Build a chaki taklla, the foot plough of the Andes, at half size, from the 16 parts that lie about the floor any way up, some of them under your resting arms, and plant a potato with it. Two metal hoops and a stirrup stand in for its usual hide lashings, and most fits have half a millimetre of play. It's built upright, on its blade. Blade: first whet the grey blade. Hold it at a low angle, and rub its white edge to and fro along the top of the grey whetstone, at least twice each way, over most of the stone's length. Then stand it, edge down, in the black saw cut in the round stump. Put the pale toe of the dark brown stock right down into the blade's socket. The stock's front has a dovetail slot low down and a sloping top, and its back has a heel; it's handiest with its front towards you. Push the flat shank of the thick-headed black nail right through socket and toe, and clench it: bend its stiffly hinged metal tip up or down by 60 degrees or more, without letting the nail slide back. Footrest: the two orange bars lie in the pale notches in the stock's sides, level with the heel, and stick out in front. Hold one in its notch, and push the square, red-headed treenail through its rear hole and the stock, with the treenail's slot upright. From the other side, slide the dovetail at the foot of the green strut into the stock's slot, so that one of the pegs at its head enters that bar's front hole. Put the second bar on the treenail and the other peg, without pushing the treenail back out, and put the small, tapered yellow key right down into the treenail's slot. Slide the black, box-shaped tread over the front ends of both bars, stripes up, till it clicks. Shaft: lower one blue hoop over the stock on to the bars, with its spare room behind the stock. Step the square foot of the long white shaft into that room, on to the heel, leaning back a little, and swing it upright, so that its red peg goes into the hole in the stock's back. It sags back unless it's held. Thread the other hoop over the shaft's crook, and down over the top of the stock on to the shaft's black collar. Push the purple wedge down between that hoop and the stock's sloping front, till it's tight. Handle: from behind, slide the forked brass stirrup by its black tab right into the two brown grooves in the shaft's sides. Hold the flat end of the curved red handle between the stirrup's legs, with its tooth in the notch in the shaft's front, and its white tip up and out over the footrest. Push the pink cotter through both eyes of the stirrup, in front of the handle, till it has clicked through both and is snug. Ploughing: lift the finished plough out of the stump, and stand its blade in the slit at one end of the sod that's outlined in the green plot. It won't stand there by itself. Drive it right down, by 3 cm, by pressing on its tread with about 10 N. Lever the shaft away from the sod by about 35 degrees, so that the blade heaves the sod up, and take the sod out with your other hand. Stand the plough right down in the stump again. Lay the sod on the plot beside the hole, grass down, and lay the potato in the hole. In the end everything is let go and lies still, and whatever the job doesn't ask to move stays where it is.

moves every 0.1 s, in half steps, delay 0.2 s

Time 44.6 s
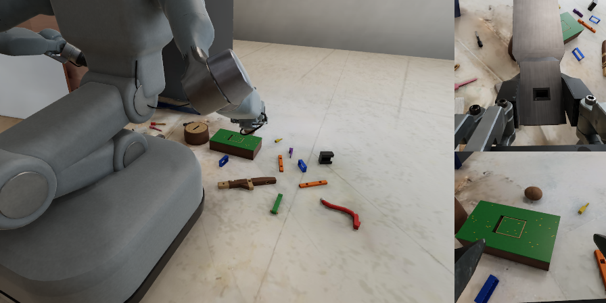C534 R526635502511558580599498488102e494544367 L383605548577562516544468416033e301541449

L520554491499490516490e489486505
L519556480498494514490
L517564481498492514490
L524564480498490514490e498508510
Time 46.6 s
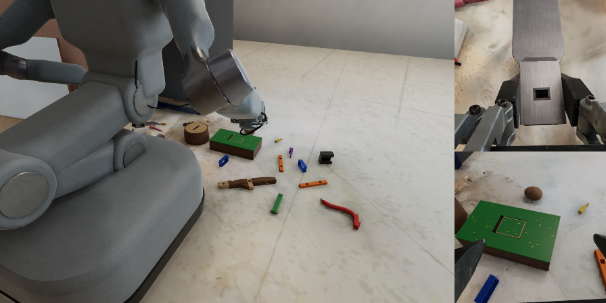C534 R526635502511558580599498488102e494544367 L394659540528590532578498437033e309561459

L506536493500498504490
L504526498
L504522498e493504537
L501518502e483498548
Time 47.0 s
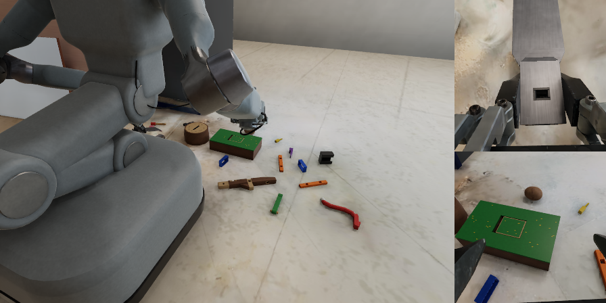C534 R526635502511558580599498488102e494544367 L395666539525591533579501438033e310564463

L499516503
L503514501
L501514502e494500529
L503514501e491498537
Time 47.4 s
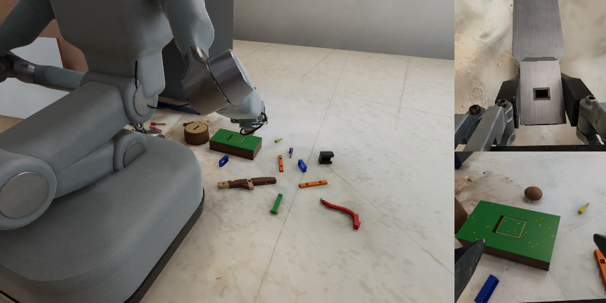C534 R526635502511558580599498488102e494544367 L395670539524591533579501439033e308564468

L500510500
L502504499
Le499500512
Le499500512
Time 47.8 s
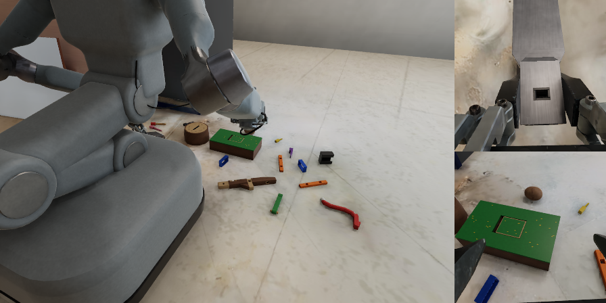C534 R526635502511558580599498488102e494544367 L395672539524591533579501439033e307564473

hold
hold
hold
hold
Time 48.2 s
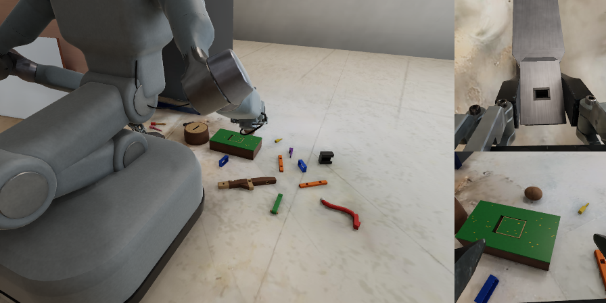C534 R526635502511558580599498488102e494544367 L395672539524591533579501439033e307564474

hold
L498506501
L500512500498500501490
L500516500
L504512498e497500530
L501512497e493496537
L500510500
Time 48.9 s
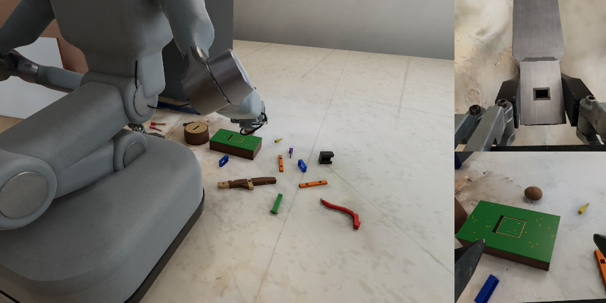C534 R526635502511558580599498488102e494544367 L395674539524592532579501439033e307564475

L502510499
L502508499
L502506499e497498526
L501508497e495496531
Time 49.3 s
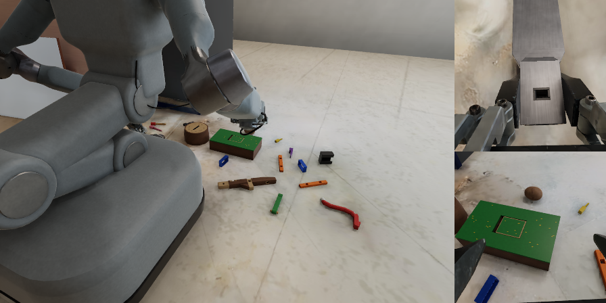C534 R526635502511558580599498488102e494544367 L395676539524592532579501439033e306564479

L499510498
L500500500
L500500500500500500490
hold
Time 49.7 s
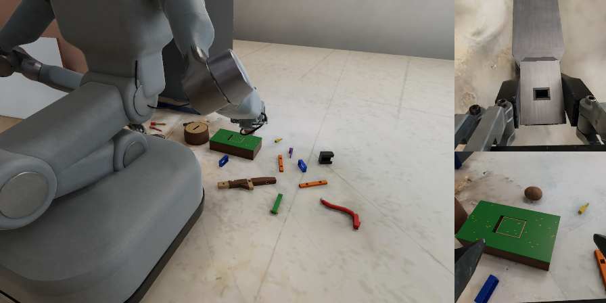C534 R526635502511558580599498488102e494544367 L396677540525591533579501439033e306564483

hold
L496502491496500502490
L491502485495500503490
L478502468
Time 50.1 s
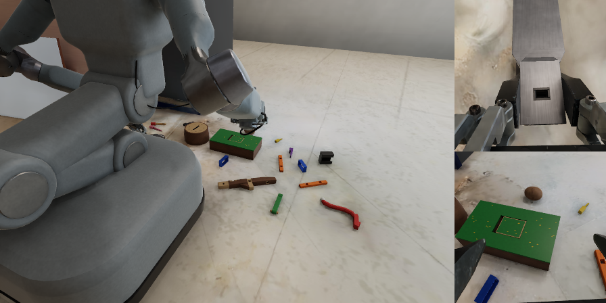C534 R526635502511558580599498488102e494544367 L396677540524591533579501439033e306563483

L467502454497500504490e477470507
L457502443e472462507
L456502435495502503490
L472504454
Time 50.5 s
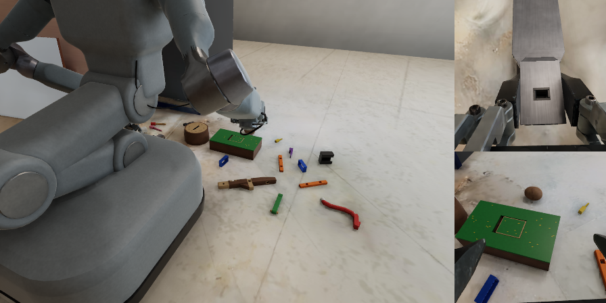C534 R526635502511558580599498488102e494544367 L392676535523592532579501439033e303560483

L472504456
L462504443
L472504454
L474502459495500504490
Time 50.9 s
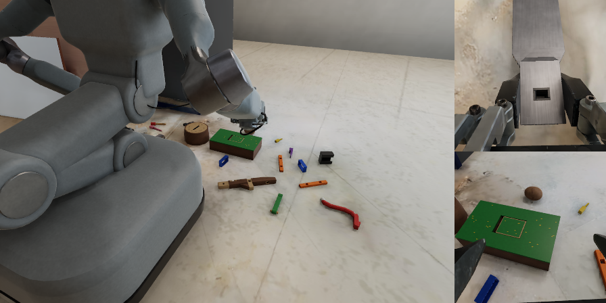C534 R526635502511558580599498488102e494544367 L385676526523592531579501439033e299554483

L471502456
L474502459
L481502469495502503490
L492502488
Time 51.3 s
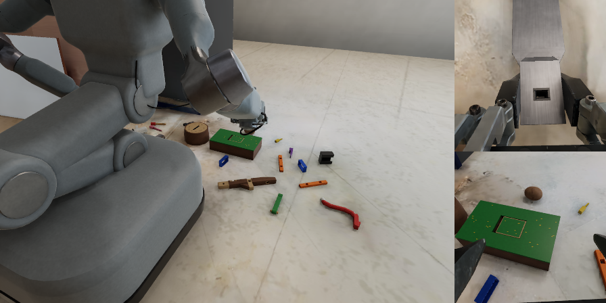C534 R526635502511558580599498488102e494544367 L380676519522593530579501439033e296549481

L503504501
L516504519496500502490
L528504536
L538500553498500501490
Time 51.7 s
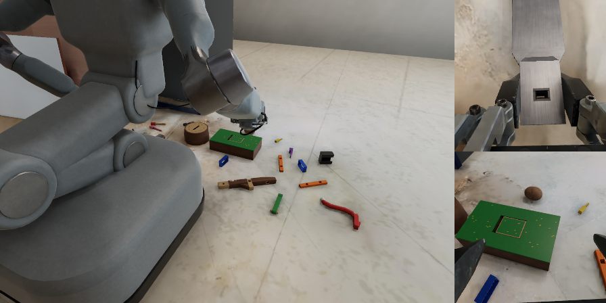C534 R526635502511558580599498488102e494544367 L380676517521594528579501438033e296549482

L542500560
L544498565499500503490
L544500565
L529500542
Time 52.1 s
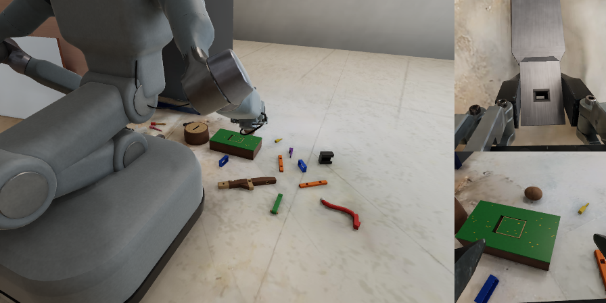C534 R526635502511558580599498488102e494544367 L388677528519595525578501438033e301557484

L521500534e513514536
L523502534496498502490e516516548
L524498537
L516500524
